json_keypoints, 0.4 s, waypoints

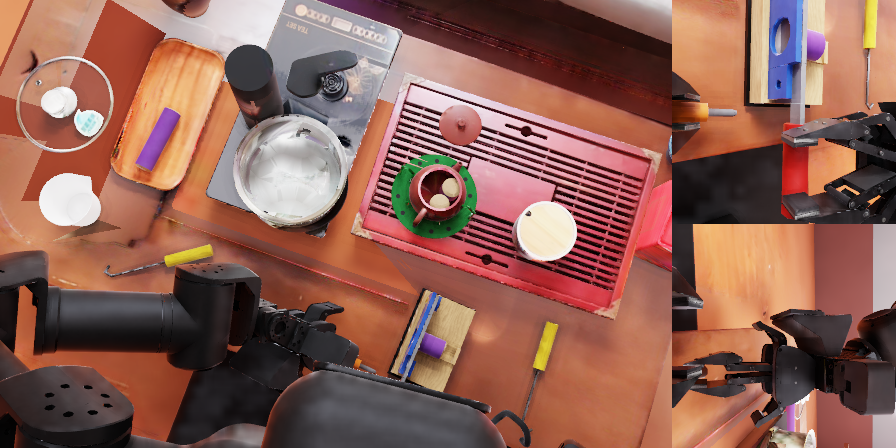R 81 -50 95, 20 95 -24, 98 -20 0, 42. L 139 20 39, -14 -62 -77, -98 21 0, 15. Camera 156 37 1252, 15 3 -99, 21 -98 0
{"right": {"points": [57.7, -164.6, 122.9, 50.7, -44.1, 94.7, 111.6, -56.6, 94.5]}, "left": {"points": [155.9, 94.8, 131.6, 122.2, 23.6, 39.4, 156.6, 16.2, 39.3]}}

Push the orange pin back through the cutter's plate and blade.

{"right": {"points": [57.8, -164.6, 122.9, 50.8, -44.1, 94.7, 111.5, -56.6, 94.5]}, "left": {"points": [179.3, 78.3, 156.4, 153.3, 4.9, 64.5, 172.9, 0.7, 64.5]}}
